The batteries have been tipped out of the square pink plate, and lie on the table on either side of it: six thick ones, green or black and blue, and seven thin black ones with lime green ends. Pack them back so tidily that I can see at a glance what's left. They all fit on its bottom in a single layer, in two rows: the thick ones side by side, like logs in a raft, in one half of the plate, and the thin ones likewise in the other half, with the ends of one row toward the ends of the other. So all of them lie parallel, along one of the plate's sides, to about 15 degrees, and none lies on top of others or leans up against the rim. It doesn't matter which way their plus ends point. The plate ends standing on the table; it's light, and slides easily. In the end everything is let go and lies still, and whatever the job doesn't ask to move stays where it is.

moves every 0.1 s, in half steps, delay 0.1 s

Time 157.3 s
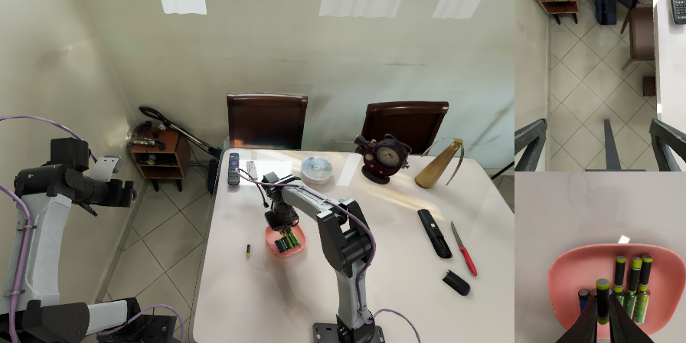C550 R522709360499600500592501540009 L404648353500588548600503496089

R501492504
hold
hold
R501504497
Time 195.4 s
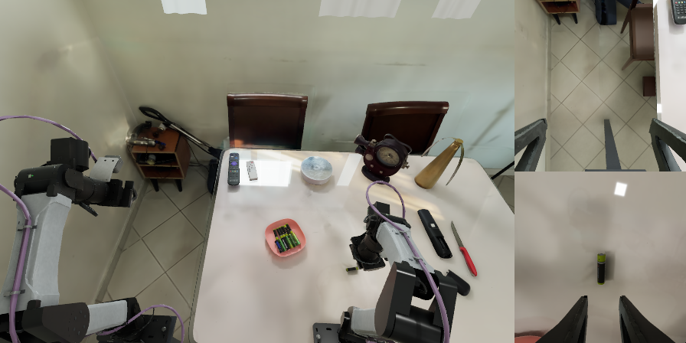C550 R585705328503600499517499401026 L404648353500588548600503496089

R495508504505502503500
R495506504
R495506504
R495510504
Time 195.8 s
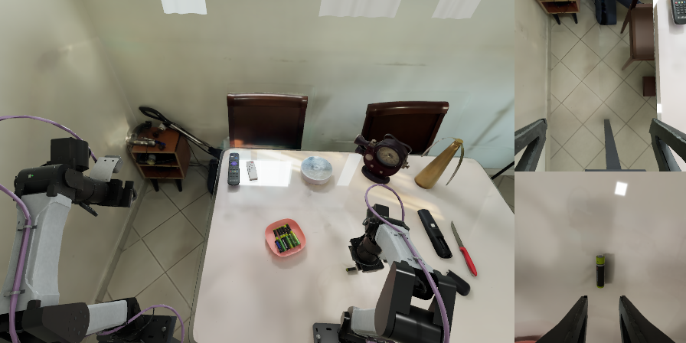C550 R585707328503600500516500401026 L404648353500588548600503496089

R494506502
R496502501
R496498501
R494496502
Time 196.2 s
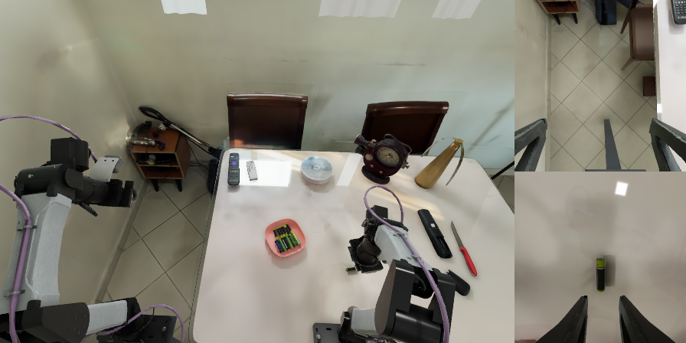C550 R585709328503600500516500401026 L404648353500588548600503496089

R494496502
R494496500
R496496499
R497496499
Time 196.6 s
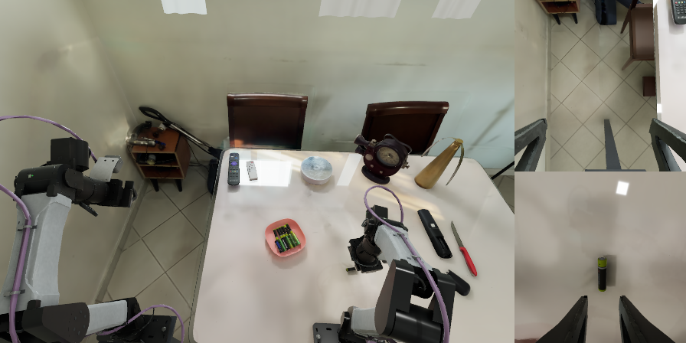C550 R585709328502600501516501401026 L404648353500588548600503496089

R497496499
R499496498
R499496498
hold
hold
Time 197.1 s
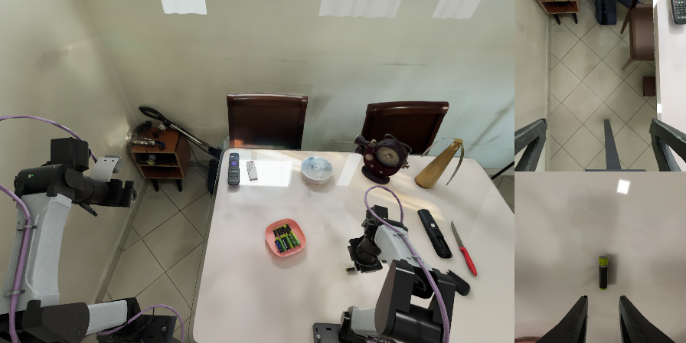C550 R584708328501600501516501401026 L404648353500588548600503496089

hold
hold
hold
hold
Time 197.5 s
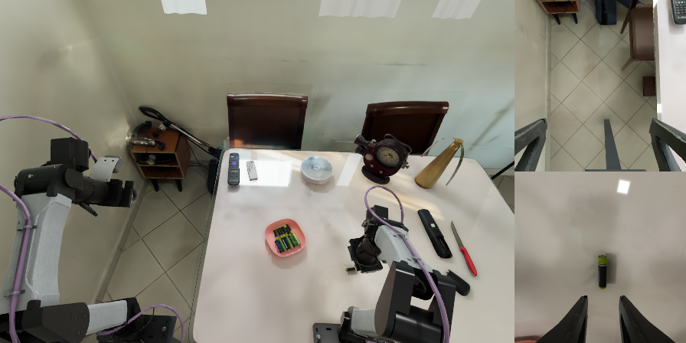C550 R584708328501600501516501401026 L404648353500588548600503496089

hold
R501518502
R501532502
R501540504
R503532509
R504528513
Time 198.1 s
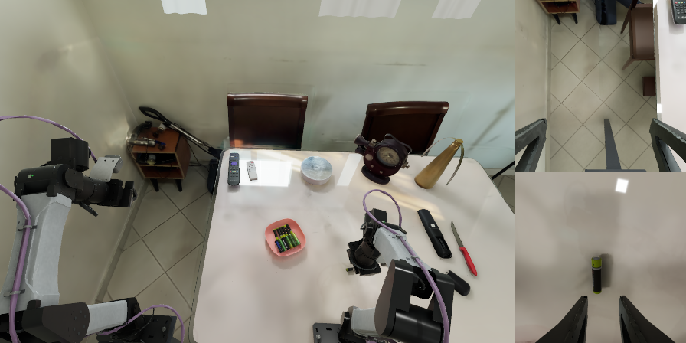C550 R584712327501600500516500401026 L404648353500588548600503496089

R504526513
R503528509
R503528509
R503522509
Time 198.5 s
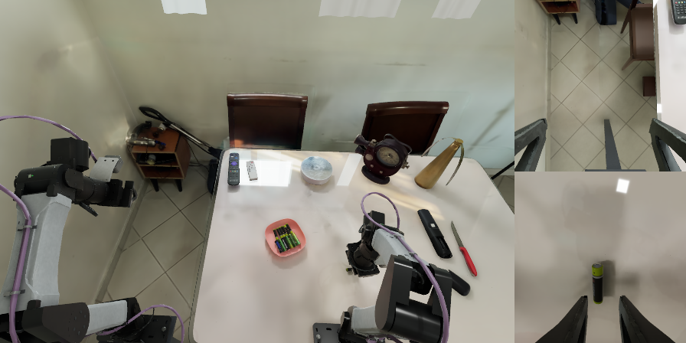C550 R584715327501600501516501401026 L404648353500588548600503496089

R503520509
R503522509
R503524508
R503520508
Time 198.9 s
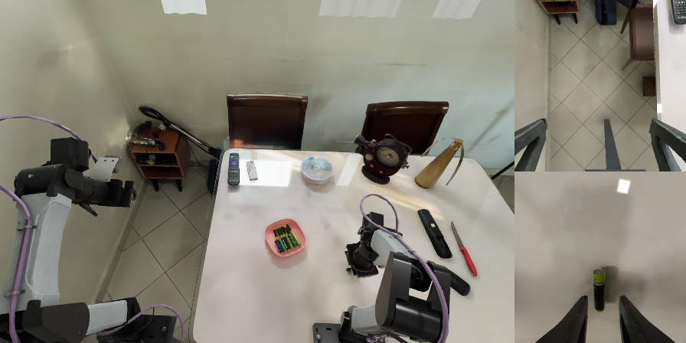C550 R584717327501600501516501401026 L404648353500588548600503496089

R503514508
R503510508
R502508506
R501508504
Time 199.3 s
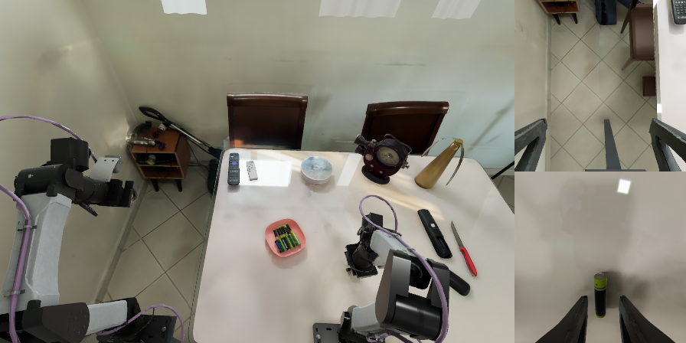C550 R584718328501600502516501401026 L404648353500588548600503496089

R501508502
R501504502
hold
hold
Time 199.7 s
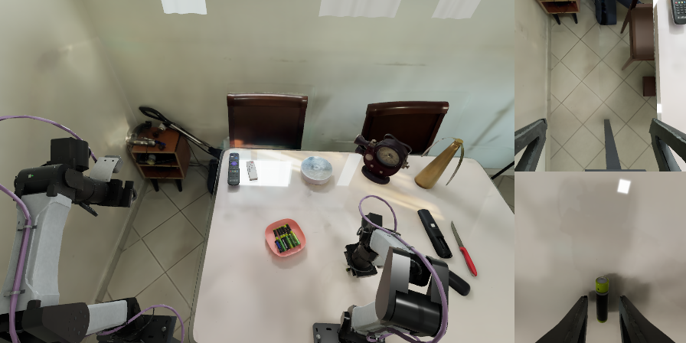C550 R584719328501600501516501401026 L404648353500588548600503496089

hold
hold
R500500500500502500481
R500500500500502500481
R500500500500502500491
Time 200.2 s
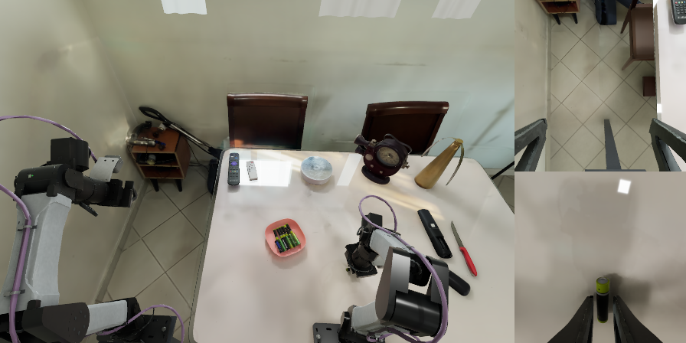C550 R584719328501600502515501401013 L404648353500588548600503496089

hold
hold
hold
R503458509506500498500
R506414519509500497500
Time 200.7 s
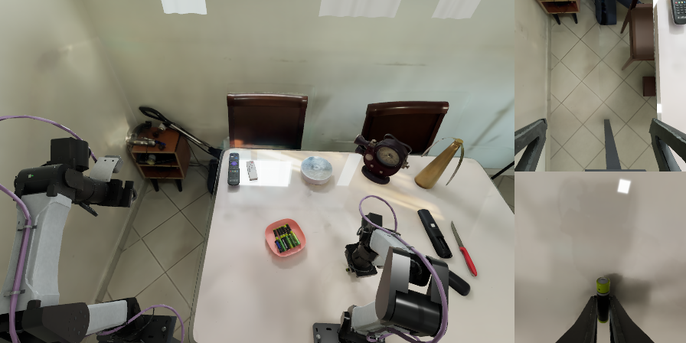C550 R584719328501600501515501401009 L404648353500588548600503496089

R489400516505484496500
R472404510501468497500
R445438500493454498500
R434460497489448498500
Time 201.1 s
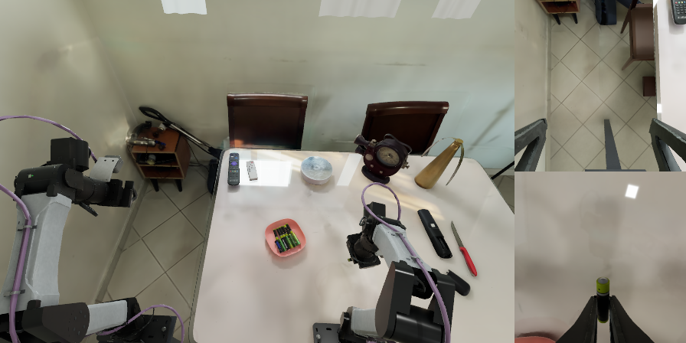C550 R584707333503600507519507402009 L404648353500588548600503496089

R432466510494446496500
R436466524500446494500
R438476529501446491500
R440484529501446491500
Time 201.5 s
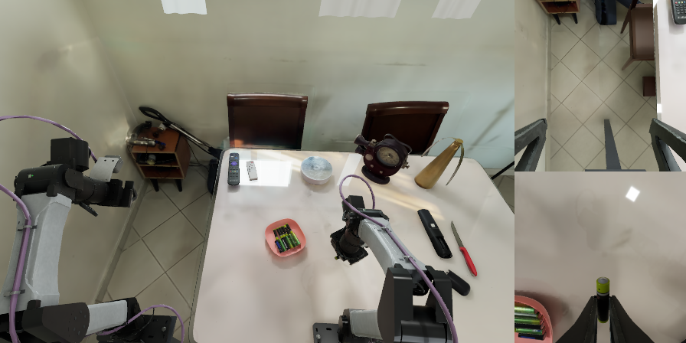C550 R570703334501600504548503413009 L404648353500588548600503496089

R441488531501446491500
R440488535504448492500
R439486539506446494500
R438486540508446493500
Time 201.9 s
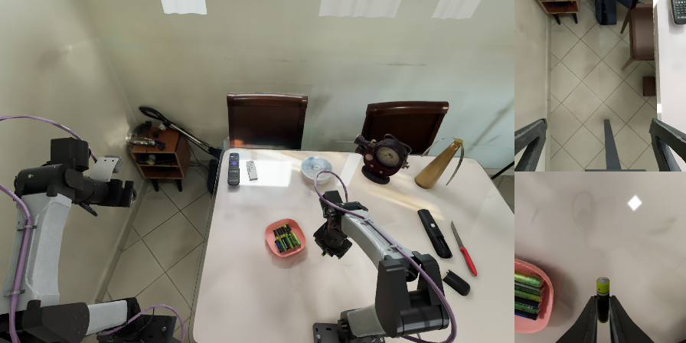C550 R559703338503600504570501429009 L404648353500588548600503496089

R436488543509446495500
R433488546511444496500
R433488546511444496500
R431486546511444496500
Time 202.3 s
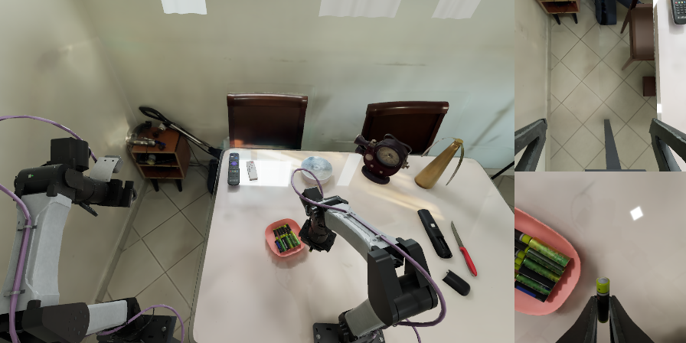C550 R549703341503600505585500447009 L404648353500588548600503496089

R430486549512444498500
R429486547512442498500
R429488547512442498500
R427488546512442498500
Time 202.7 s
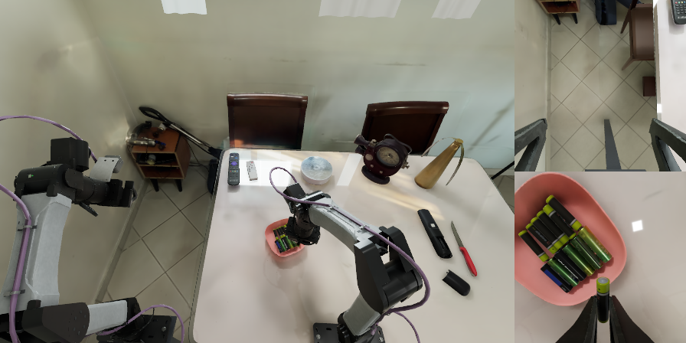C550 R538702346501600508596501472009 L404648353500588548600503496089

R427488546512442498500
R424486545513442500500
R424486545513440500500
R427486541511444501500
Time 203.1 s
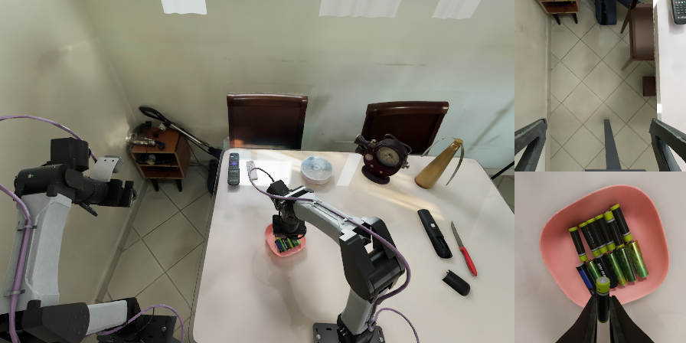C550 R525702352499599510600501503009 L404648353500588548600503496089

R446488533509456501500
R455494528509456501500
R459496522507454502500
R463496521507460502500
